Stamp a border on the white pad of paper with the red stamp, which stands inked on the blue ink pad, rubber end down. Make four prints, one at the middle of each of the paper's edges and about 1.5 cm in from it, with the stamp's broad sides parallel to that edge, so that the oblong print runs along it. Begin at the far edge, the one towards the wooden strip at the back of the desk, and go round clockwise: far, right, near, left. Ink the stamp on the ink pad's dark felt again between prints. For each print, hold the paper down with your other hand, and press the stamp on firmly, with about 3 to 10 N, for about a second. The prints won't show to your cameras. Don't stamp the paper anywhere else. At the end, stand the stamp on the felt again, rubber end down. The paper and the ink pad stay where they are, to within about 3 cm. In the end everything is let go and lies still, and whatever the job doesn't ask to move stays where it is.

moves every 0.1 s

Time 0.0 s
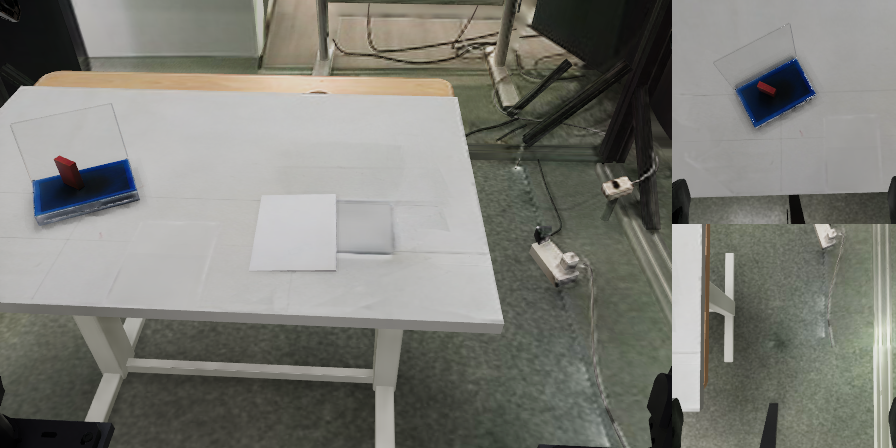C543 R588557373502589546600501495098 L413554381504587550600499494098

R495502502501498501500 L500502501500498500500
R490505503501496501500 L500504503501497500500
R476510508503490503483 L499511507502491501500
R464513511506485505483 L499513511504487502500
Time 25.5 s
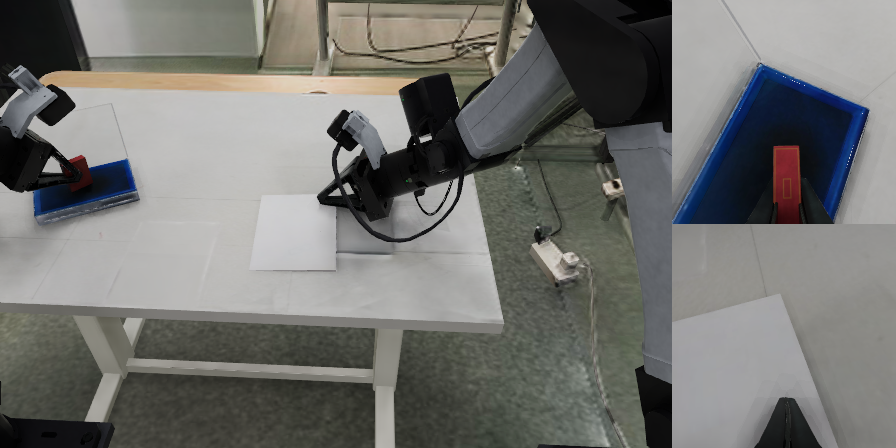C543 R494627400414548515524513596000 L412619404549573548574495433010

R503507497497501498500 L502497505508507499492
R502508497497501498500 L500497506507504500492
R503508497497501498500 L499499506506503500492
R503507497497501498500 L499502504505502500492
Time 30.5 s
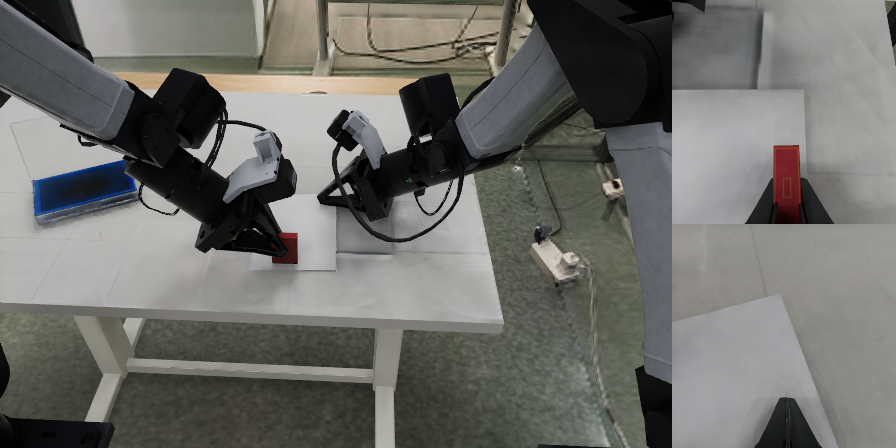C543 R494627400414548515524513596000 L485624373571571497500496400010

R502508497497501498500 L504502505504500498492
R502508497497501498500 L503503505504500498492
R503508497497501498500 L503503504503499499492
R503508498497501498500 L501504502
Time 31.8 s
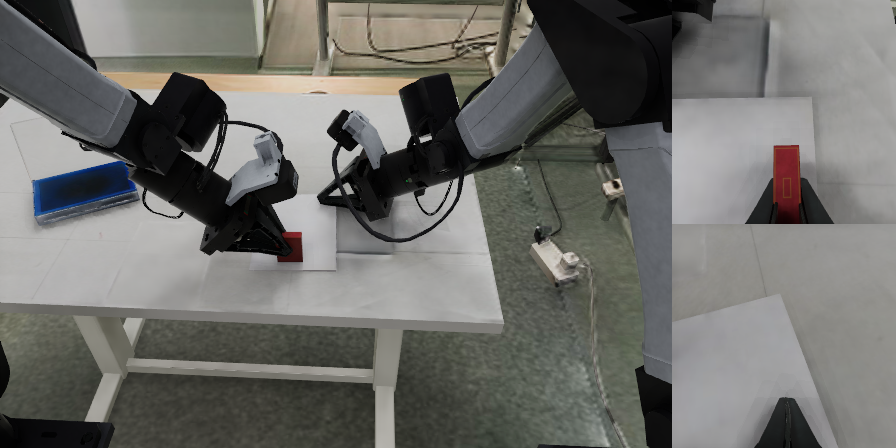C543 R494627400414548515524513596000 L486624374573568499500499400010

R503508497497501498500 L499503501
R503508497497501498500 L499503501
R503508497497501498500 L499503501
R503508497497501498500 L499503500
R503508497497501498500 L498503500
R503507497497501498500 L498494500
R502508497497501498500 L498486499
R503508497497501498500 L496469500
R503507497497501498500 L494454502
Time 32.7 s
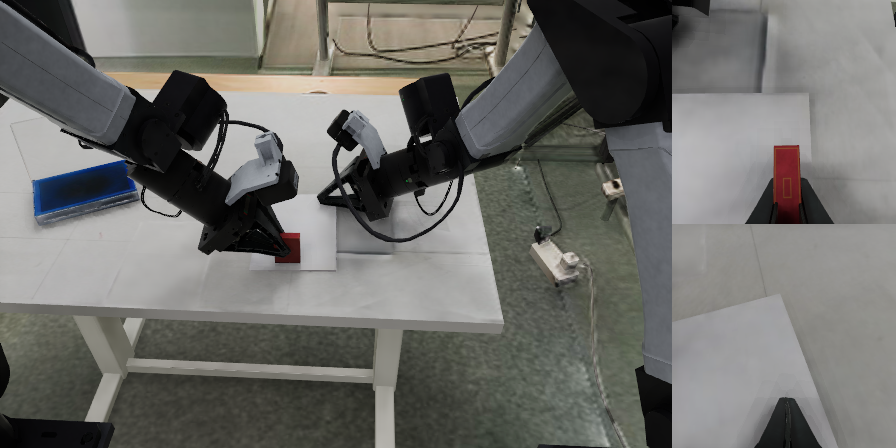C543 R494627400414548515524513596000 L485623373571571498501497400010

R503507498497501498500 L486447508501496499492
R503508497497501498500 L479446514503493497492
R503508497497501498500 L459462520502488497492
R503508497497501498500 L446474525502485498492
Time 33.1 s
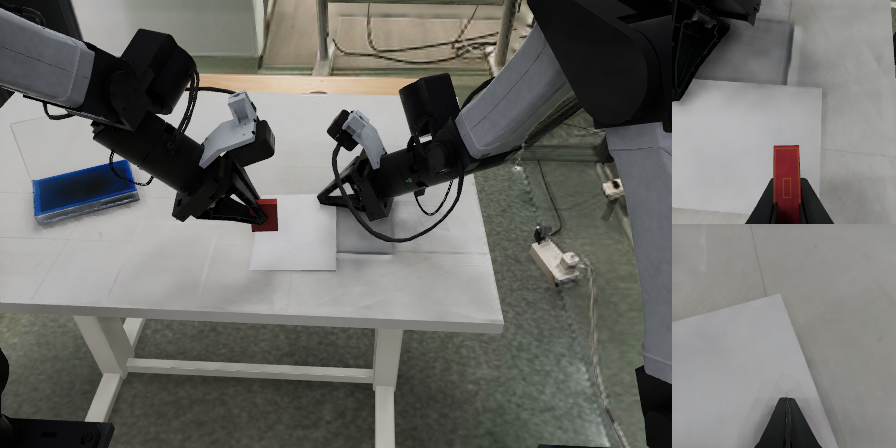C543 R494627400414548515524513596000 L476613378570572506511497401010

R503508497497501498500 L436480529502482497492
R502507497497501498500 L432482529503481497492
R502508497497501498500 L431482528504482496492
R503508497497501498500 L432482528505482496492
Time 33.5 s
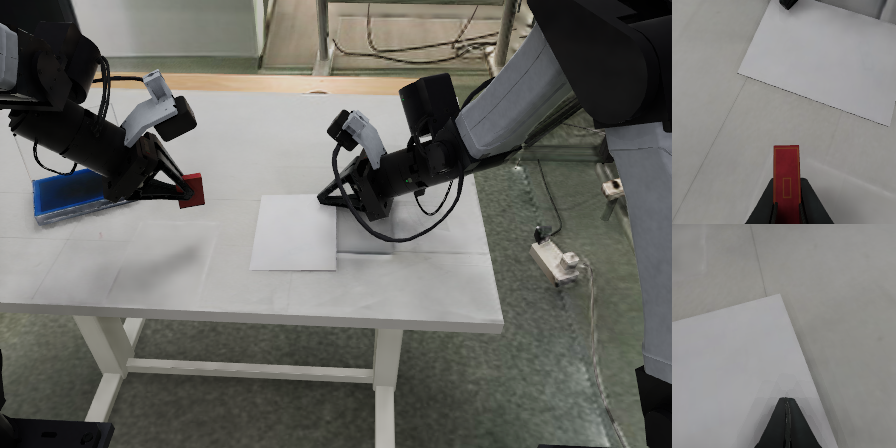C543 R494627400414548515524513596000 L454613387565573521535496406010

R503507498497501498500 L433481529505483496492
R503508497497501498500 L434480532506483496492
R503507497497501498500 L436482535506483496492
R503508497497501498500 L437485534507484496492
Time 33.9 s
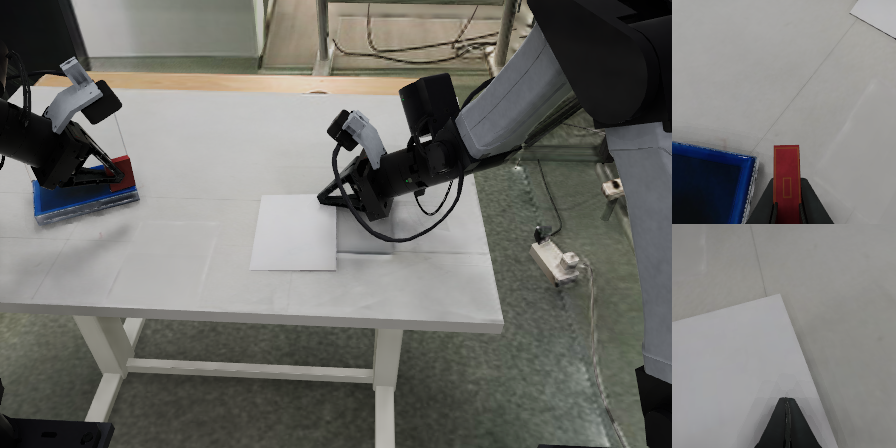C543 R494627400414548515524513596000 L427613397555574538560496420010

R503508497497501498500 L448491529507487496492
R503507497497501498500 L456495527507489496492
R503507497497501498500 L472497522508494497492
R503508497497501498500 L481497520509496497492
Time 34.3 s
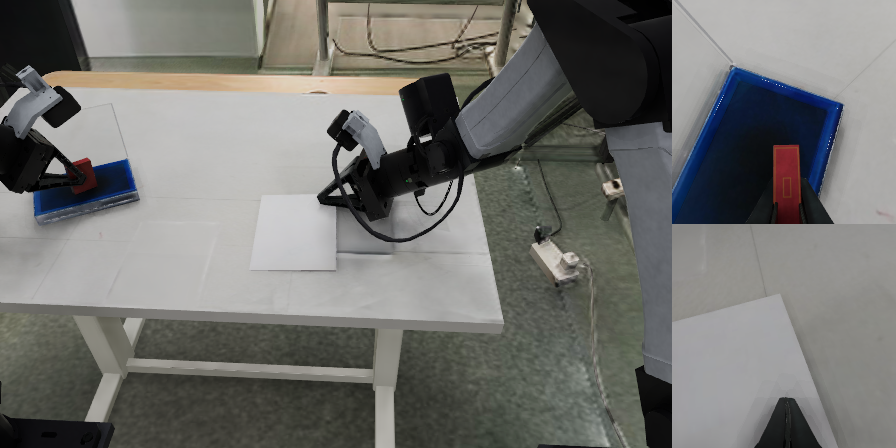C543 R494627400414548515524513596000 L413619402550574544570495429010

R503508497497501498500 L491494517509499498492
R503507497497501498500 L495494514509500498492
R503508497497501498500 L498495510508500497492
R503508497497501498500 L499498507506500497492
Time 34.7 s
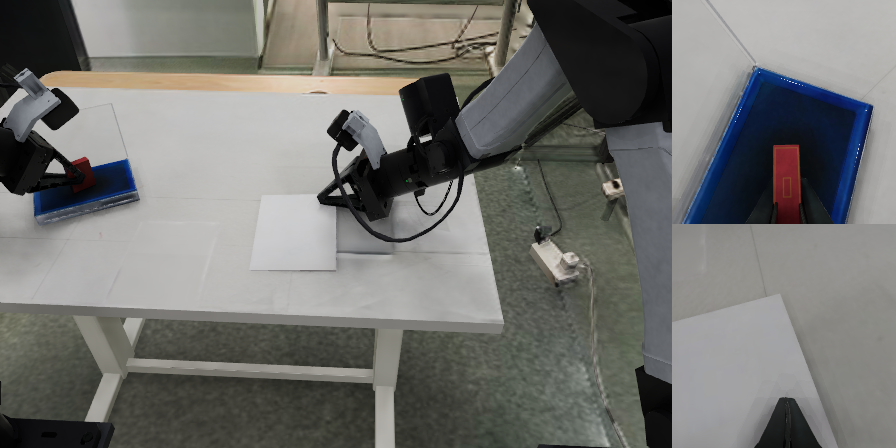C543 R494627400414548515524513596000 L412620405550572548570499429010

R503508497497501498500 L499501505504500497492
R503508497497501498500 L499505503503500497492
R503508497497501498500 L499509499500500498492
R503507497497501498500 L498514495498499499492
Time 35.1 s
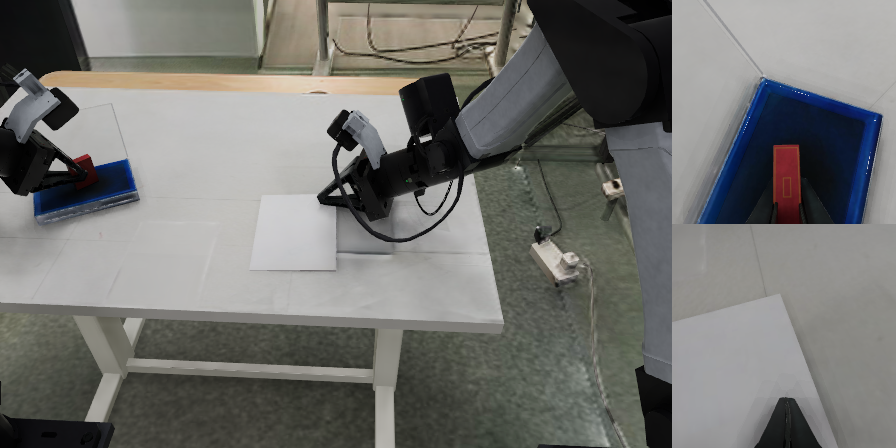C543 R494627400414548515524513596000 L412620407551569551570501428010

R503507497497501498500 L497518490494498500492
R503508497497501498500 L497522484490497501492
R503508497497501498500 L497522484489497501492
R502508497497501498500 L497522484489497501492
R502508497497501498500 L496522484489497501492
R503507497497501498500 L496521484490497501492
R503508498497501498500 L496521484490497501492
R503507498497501498500 L497521484489497501492
R503508497497501498500 L497522484489498501492
R503508497497501498500 L497521484489498501492
R503507497497501498500 L497515489493498500492
R503507497497501498500 L498508493496499500492
R503508497497501498500 L498499494497499500492
R503508497497501498500 L499491496498499499492
R503508497497501498500 L500478495
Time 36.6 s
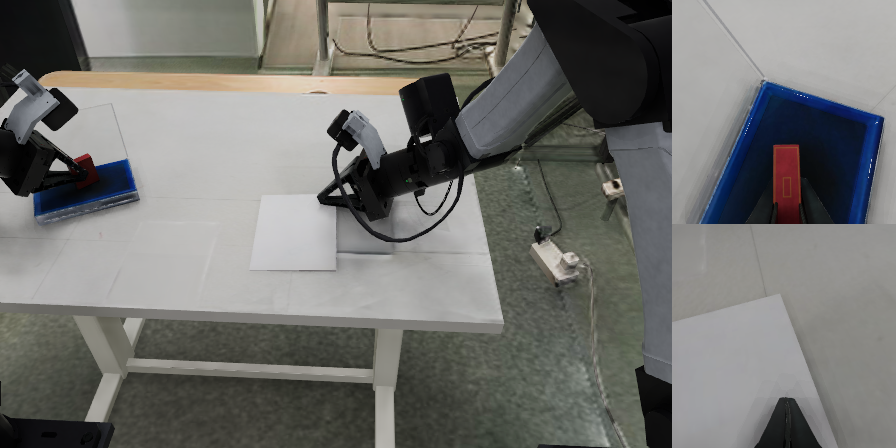C543 R494627400414548515524513596000 L412620407552568551570501428010

R503508497497501498500 L501466495497498500492
R503507497497501498500 L512460493498494500492
R503508497497501498500 L522455495502491500492
R502508497497501498500 L542462491504485500492
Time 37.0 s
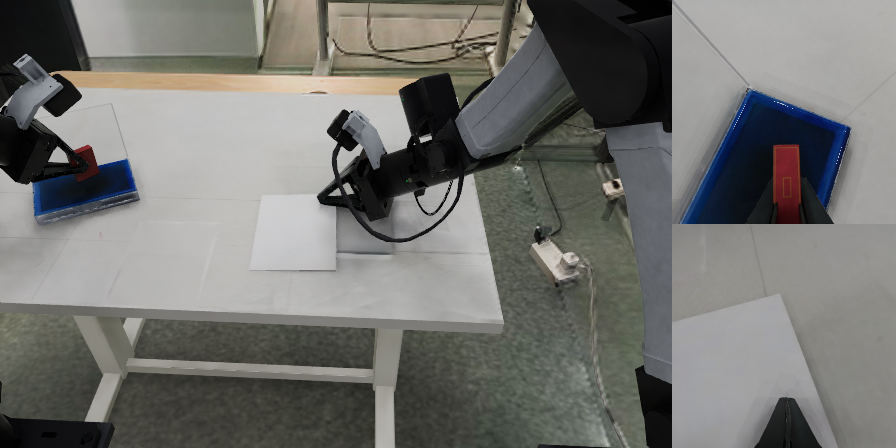C543 R494627400414548515524513596000 L417614403548572550574498432010

R503508497497501498500 L553474487503480499492
R503507497497501498500 L561482487504473498492
R503508497497501498500 L561480494506467499492
R503508497497501498500 L561477499508463499492
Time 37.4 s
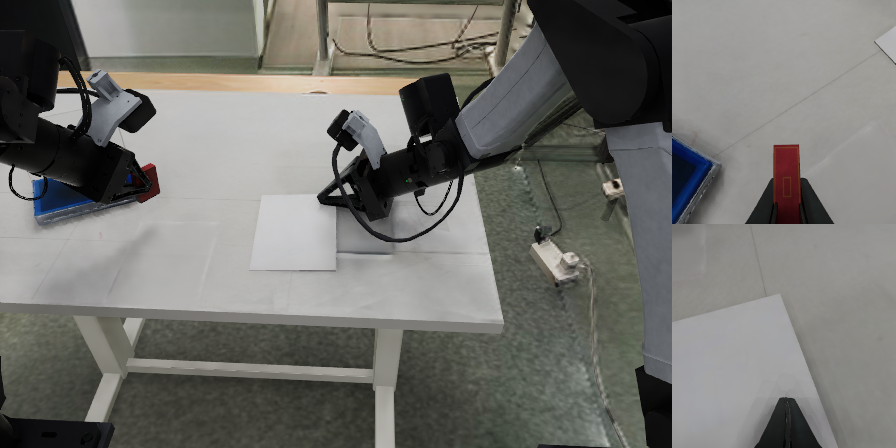C543 R494627400414548515524513596000 L442614392538576553583499444010

R503507497497501498500 L559474502510459498492
R503507497497501498500 L555475502510457496492
R503508497497501498500 L551477500510455496492
R503508497497501498500 L541480505510458495492
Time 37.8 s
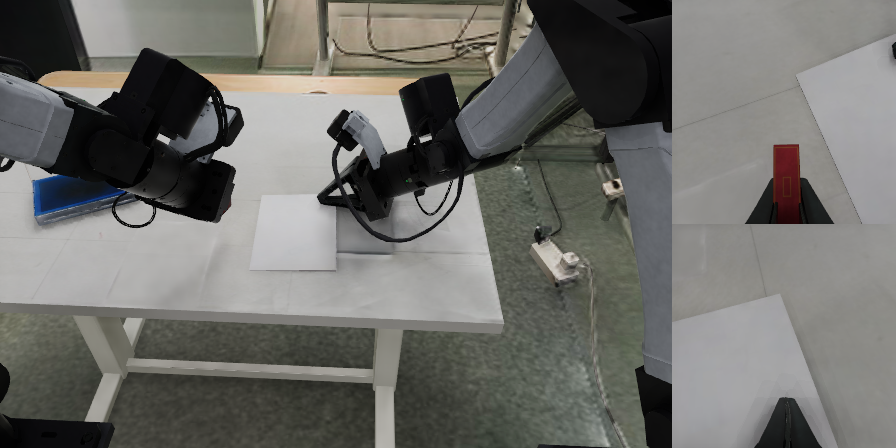C543 R494627400414548515524513596000 L467615386519576562594504467010

R503508497497501498500 L535480508510461495492
R502507497497501498500 L519488509510468494492
R502508497497501498500 L509497508508475495492
R503508497497501498500 L500504508507483496492
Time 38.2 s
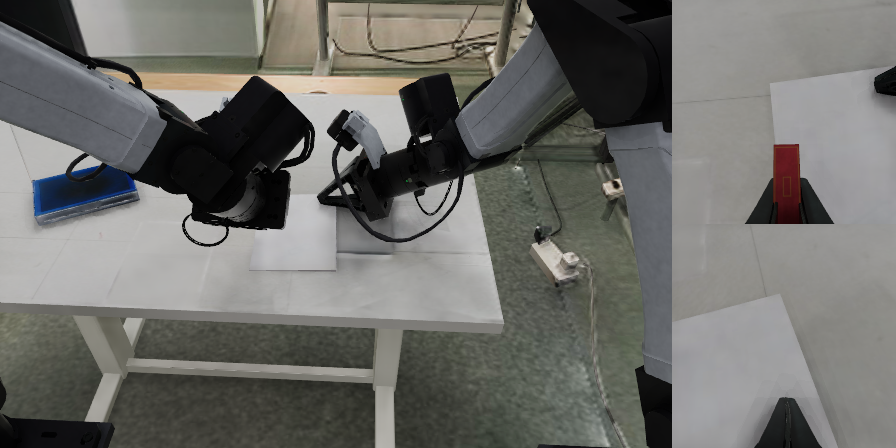C543 R494627400414548515524513596000 L475618385502574568600505492010

R503507498497501498500 L499505509506489496492
R503508497497501498500 L501499511507493495492
R503508497497501498500 L502496509506496495492
R503508497497501498500 L503494508506497496492
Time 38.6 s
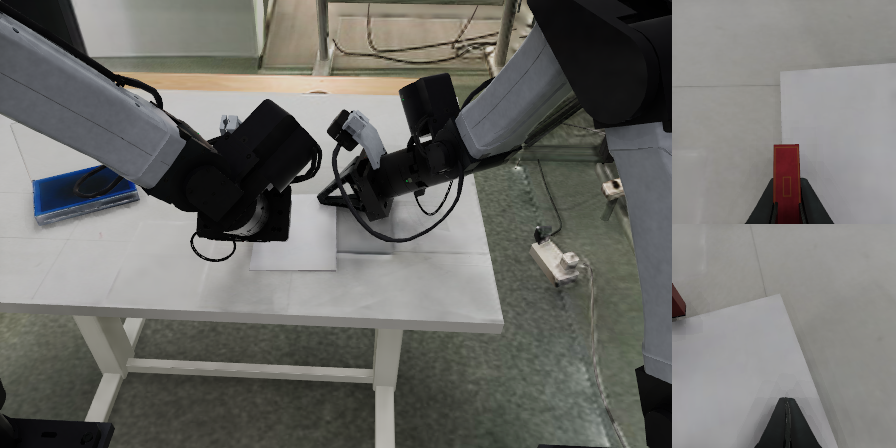C543 R494627400414548515524513596000 L474622385498573569600505497010

R503507497497501498500 L503494508505498496492
R503508497497501498500 L503496508505498496492
R503508497497501498500 L502497507504498497492
R503507497497501498500 L502498506504498497492
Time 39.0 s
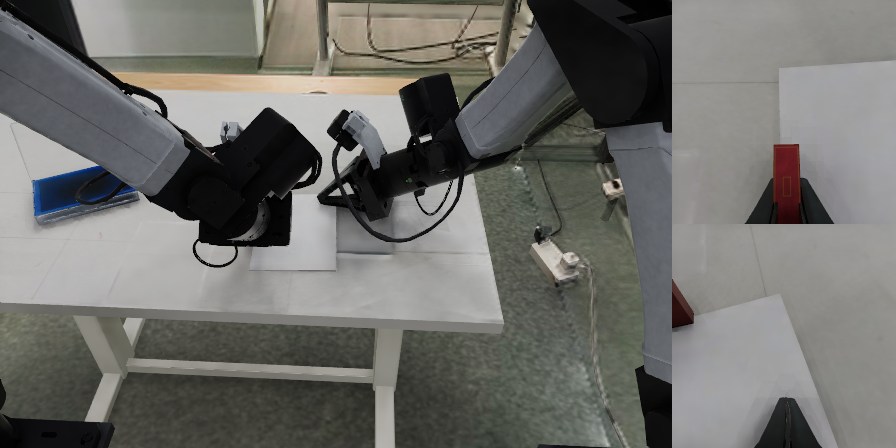C543 R494627400414548515524513596000 L474624386498572569600504498010

R503507497497501498500 L503498507504498497492
R503508497497501498500 L502500506504498497492
R503508497497501498500 L501502505503499498492
R502508497497501498500 L500503503
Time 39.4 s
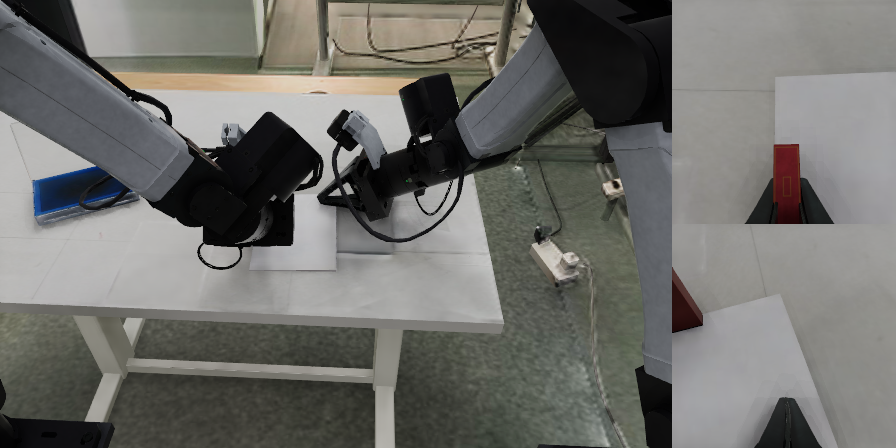C543 R494627400414548515524513596000 L475624387499569572600502499010

R503508497497501498500 L500503502
R503508497497501498500 L500502501
R503508497497501498500 L499502501500500499492
R503508497497501498500 L499502500
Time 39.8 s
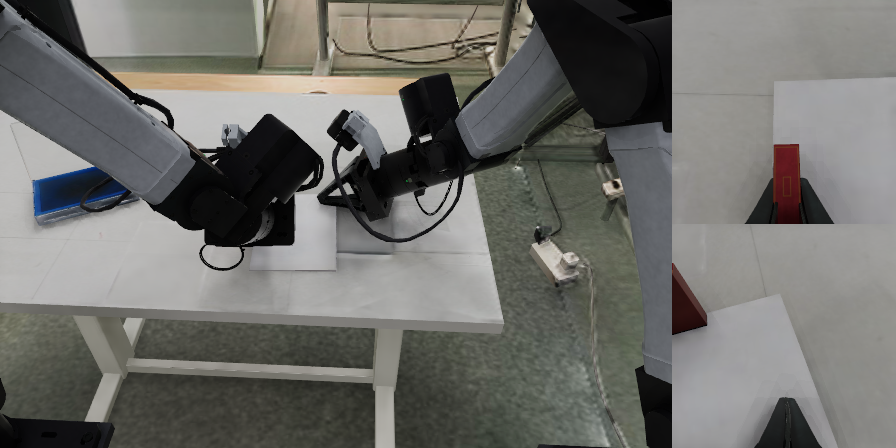C543 R494627400414548515524513596000 L475624388499568573600501500010

R503508497497501498500 L499502500
R503508497497501498500
R503508497497501498500
R503508497497501498500
R503508497497501498500
R503508497497501498500
R503507497497501498500
R502508497497501498500
R503508497497501498500
R503508497497501498500 L500502498
R503508497497501498500 L500502498498501501492
R503507497497501498500 L500494498
R503508497497501498500 L500486498
R503507497497501498500 L498469498
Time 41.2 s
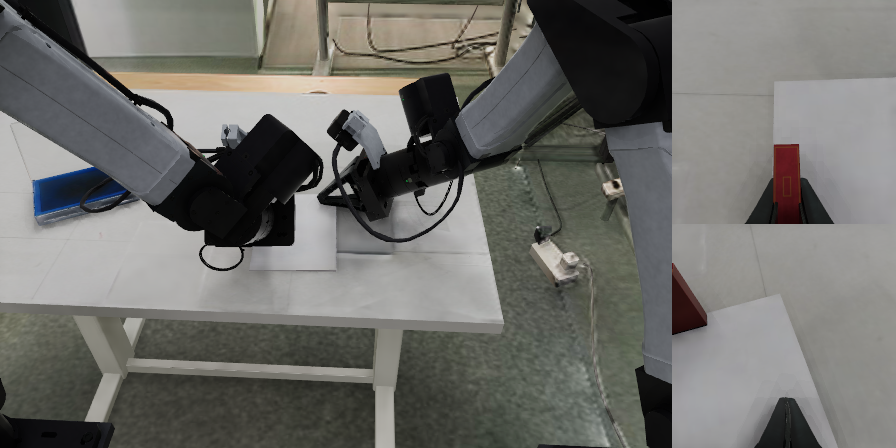C543 R494627400414548515524513596000 L475624387499569572600502500010

R503508497497501498500 L496453499
R503508497497501498500 L487446505500503499492
R503508497497501498500 L479445513503504497492
R503508497497501498500 L459461518503507498492
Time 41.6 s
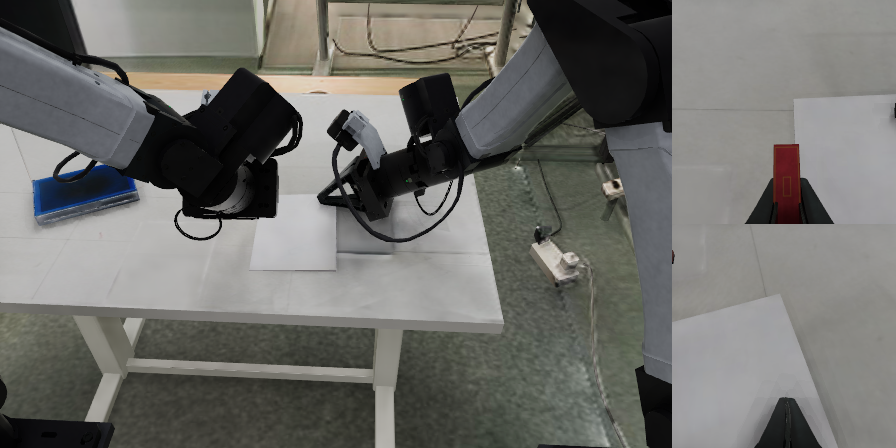C543 R494627400414548515524513596000 L470613388501571571600501498010

R503508497497501498500 L447476519502511500492
R502508497497501498500 L436487520502516501492
R502508497497501498500 L438485524504520500492
R503508497497501498500 L442479529507523498492
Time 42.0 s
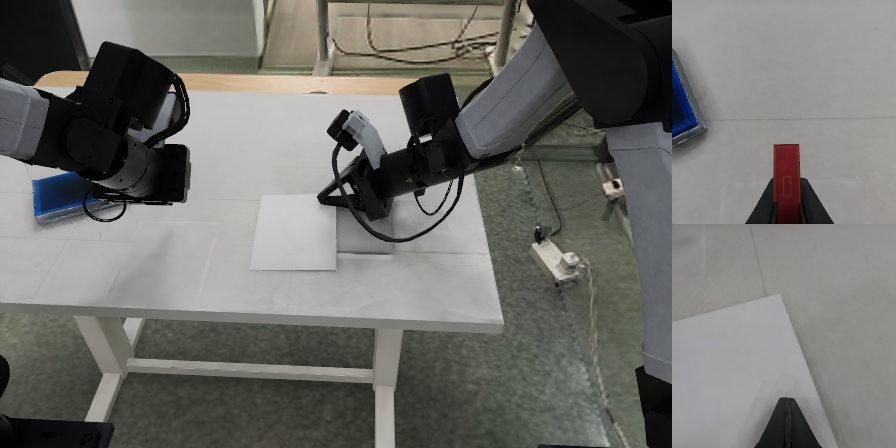C543 R494627400414548515524513596000 L443614393503576565600501494010

R503508497497501498500 L445475531509526498492
R503508497497501498500 L449477531510528498492
R503507497497501498500 L451480530510529499492
R503508497497501498500 L463484529511527499492
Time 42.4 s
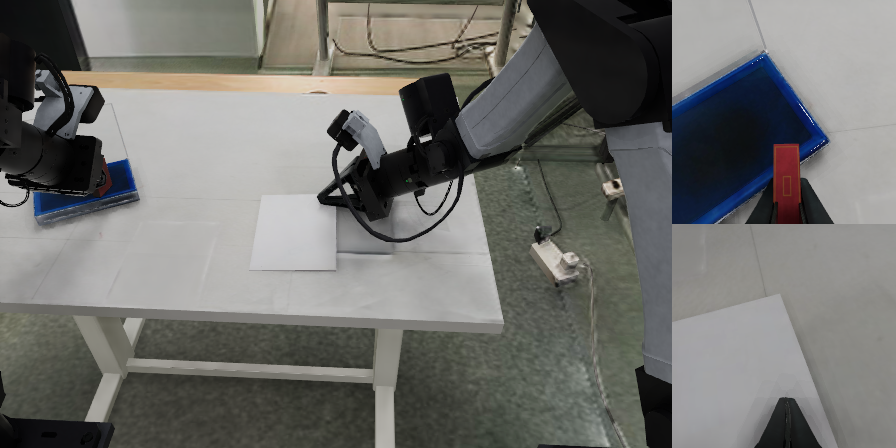C543 R494627400414548515524513596000 L419616399514577562598497482010

R503507497497501498500 L470486529512525500492
R503508497497501498500 L484490522512521501492
R503508497497501498500 L492492520512517501492
R503508497497501498500 L499490518513512502492
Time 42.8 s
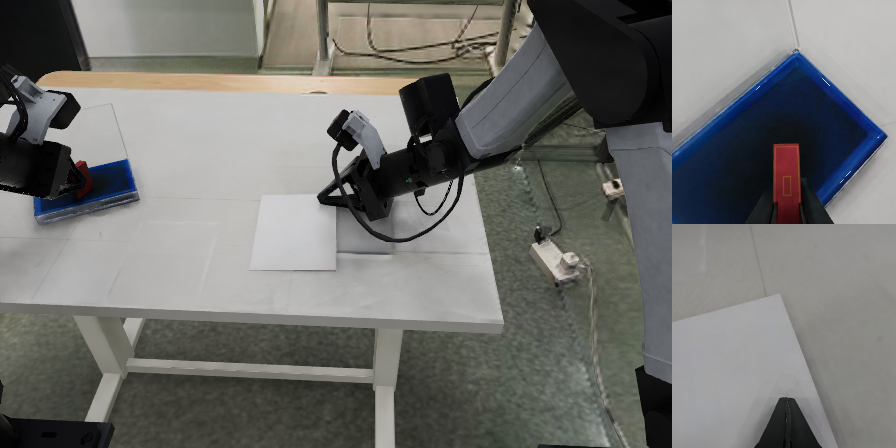C543 R494627400414548515524513596000 L413620402526575561594495467010

R503507497497501498500 L500492516511508502492
R503508497497501498500 L500495512508505502492
R503508497497501498500 L499499509506503502492
R503508497497501498500 L499502506505502502492
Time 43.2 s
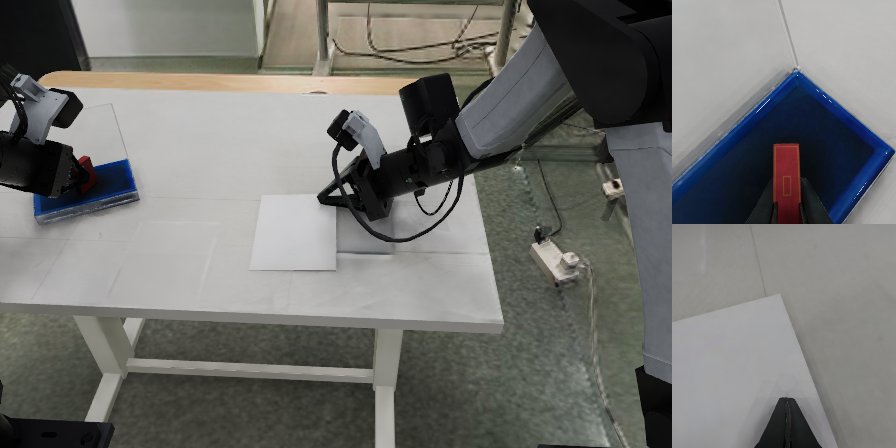C543 R494627400414548515524513596000 L413620405528571565593497463010

R503508497497501498500 L499505504504502502492
R503508497497501498500 L499510499501501501492
R503507497497501498500 L499515495497500501492
R503508497497501498500 L499519488493499501492
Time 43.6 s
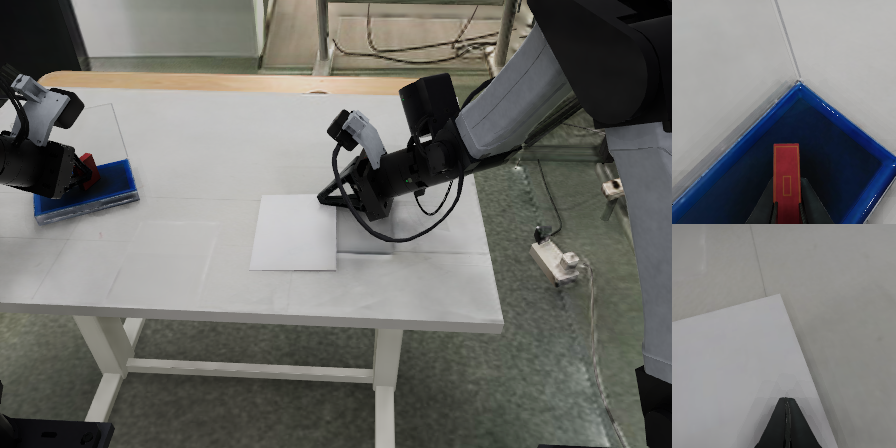C543 R494627400414548515524513596000 L413620407529568568592499461010

R503508497497501498500 L499524482489499501492
R502507497497501498500 L499524482489498501492
R503508497497501498500 L499523482489499501492
R503508497497501498500 L499523482489499500492
R503507497497501498500 L500523482489499500492
R503508497497501498500 L500523482489499500492
R503508497497501498500 L499523482489499501492
R503508497497501498500 L499523482489499501492
R503508497497501498500 L499523482489499501492
R503508497497501498500 L499516486491499501492
R502507497497501498500 L499510489493499501492
R503505497497501498500 L499503493495499501492
R503503497497501498500 L499497496497500501492
R503497497497501498500 L498496496497500501514
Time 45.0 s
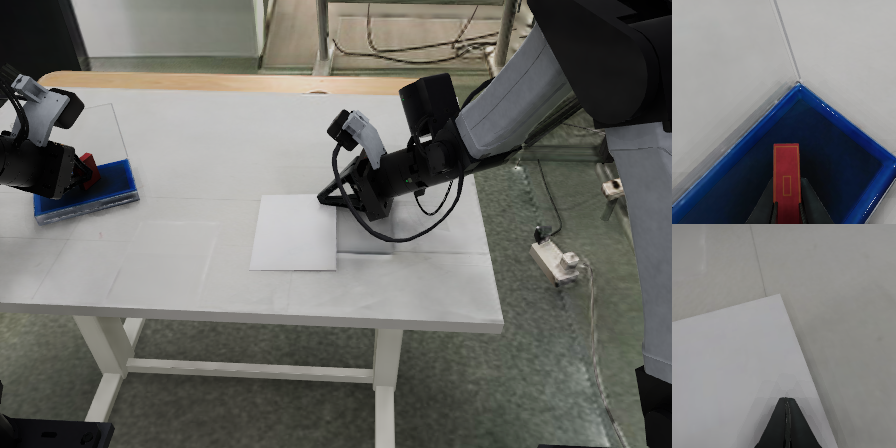C543 R494627400414548515524513596000 L413620407529568568592499461010

R503491497497501498500 L498496496497499501505
R503481497497501498500 L498495496497499502521
R503471497497501498500 L497488502501500503514
R503462497499500498500 L496482505504500503529
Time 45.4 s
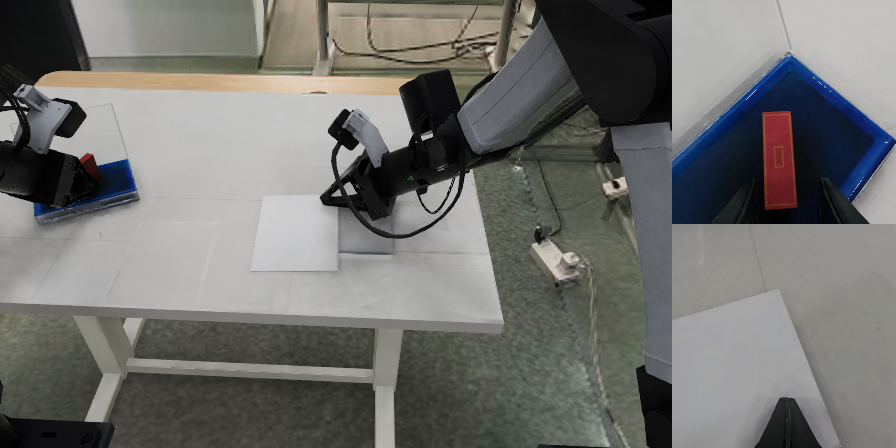C543 R495627399416552516527515595000 L414623403530572562592495462036

R502452499502499499500 L495477508505500503520
R504443501506498500514 L495467509506500503511
R504434503510497501513 L495457511507500503500
R506429507515496502523 L492444507509500504500
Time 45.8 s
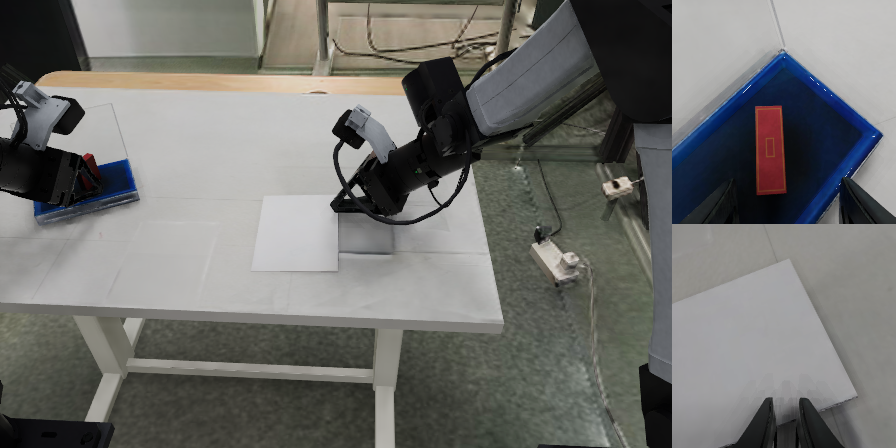C543 R499625395422562513531519593015 L414620402530573561592494462051

R509427510518496502514 L490438502508500504500
R510434510518496503521 L487441493507500503500
R508442509517495503514 L486448487505501503500
R503449508516495505507 L490460486504502502500
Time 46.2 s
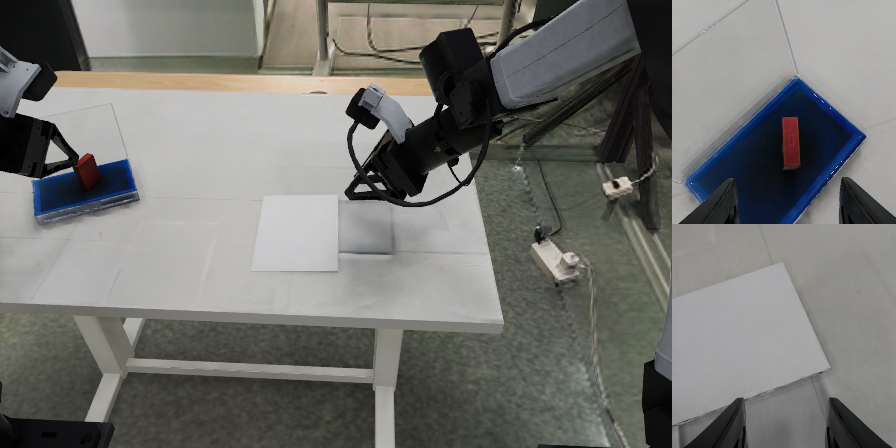C543 R505618395426566516531512594039 L410607400527572564593497464051

R499453508515495506500 L495468489504503501500
R494454509514495508500 L499474496505503501500
R492454509514496509500 L500475502506503501500
R491454510513496509500 L499475506508503502500
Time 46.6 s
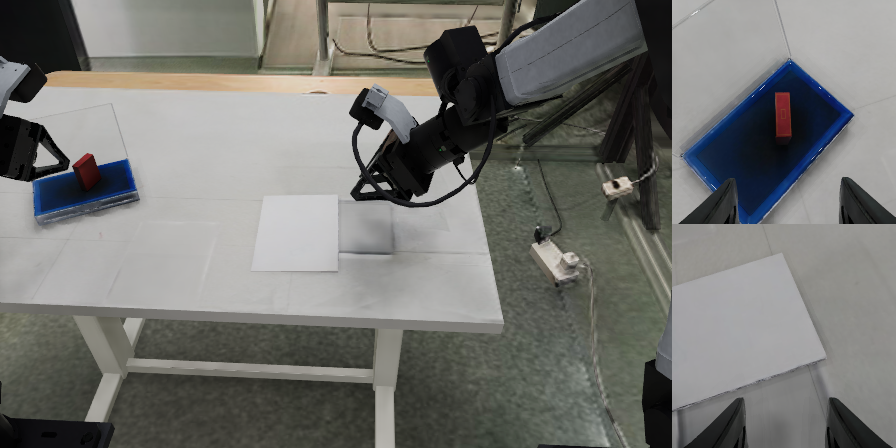C543 R506618395427567516530510595039 L409607396528574561593495464051

R491454510513496509500 L498473508509502502500
R491453510513496509500 L498473509509502503500
R491456509512496509500 L498473509509502503500
R491464508510497508500 L498476508508502502500
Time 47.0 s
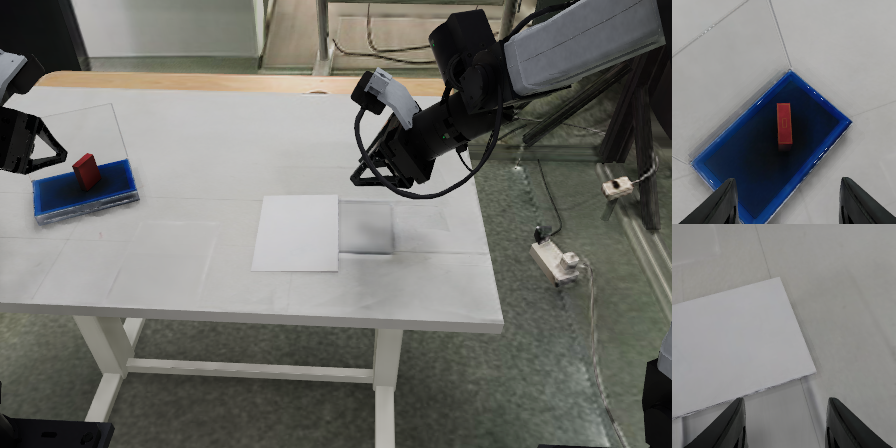C543 R506611397425563520529504596039 L409602397528572564593498462051

R492477506506497506500 L498485506505501501500
R495490503502498504500 L499495502
R498499500
R500503500
